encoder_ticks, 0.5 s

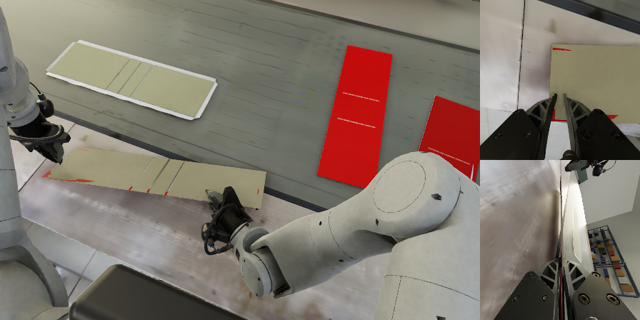R joints 5 -89 -62 -111 45 14 -57, 340 150 71, 49 79 -38, 47 12 87, 2. L joints -33 -62 132 -82 -144 29 -40, 275 546 86, -12 -3 -99, 25 -97 0, 16. Camera 91 -41 771, 45 19 -87, 38 -93 0
2106,1034,1341,780,2558,2202,1398,2,1676,1341,3546,1111,405,2379,1588,16

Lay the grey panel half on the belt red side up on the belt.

2130,1041,1349,757,2565,2204,1403,0,1651,1346,3574,1132,443,2388,1544,50
